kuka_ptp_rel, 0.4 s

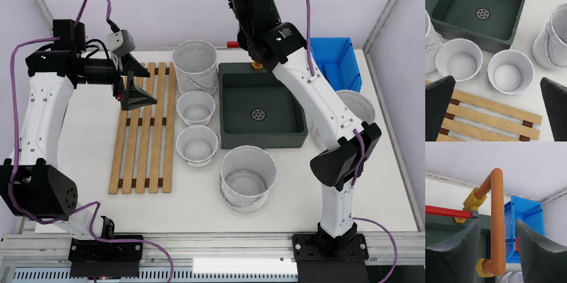R joints 35 113 130 -38 41 -15, 483 -111 407, 96 -13 -25, 0 -88 47, 36. L joints 0 90 94 -60 66 48, 327 163 318, 23 -91 -34, -96 -28 9, 87. Camera -171 1 943, 48 1 -88, 0 -100 -1

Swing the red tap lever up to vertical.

R: PTP_REL {A1 3.97, A2 1.26, A3 -10.06, A4 9.91, A5 5.20, A6 0.44}
R: GRIP(36.2)
L: GRIP(87.2)
